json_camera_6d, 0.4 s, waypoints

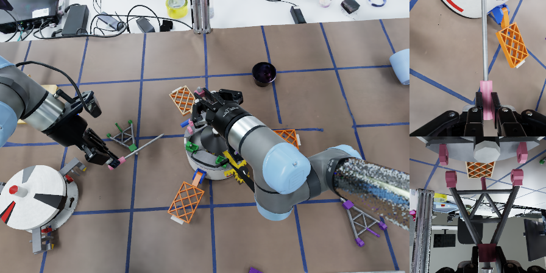R -6 -102 655, -48 -53 70, -84 50 -20, 22. L -230 62 666, 52 58 63, 45 44 -78, 13. Camera 803, -4 -42 -91
{"right": {"position": [-0.006, -0.102, 0.655], "rotation": [0.242, 0.687, 0.686, -0.845, 0.497, -0.199], "gripper": 0.022}, "left": {"position": [-0.230, 0.062, 0.666], "rotation": [0.729, -0.684, 0.033, 0.449, 0.441, -0.777], "gripper": 0.013}}

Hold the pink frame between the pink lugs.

{"right": {"position": [-0.005, -0.100, 0.658], "rotation": [0.238, 0.686, 0.688, -0.844, 0.497, -0.204], "gripper": 0.000}, "left": {"position": [-0.230, 0.062, 0.666], "rotation": [0.733, -0.680, 0.031, 0.441, 0.440, -0.782], "gripper": 0.000}}
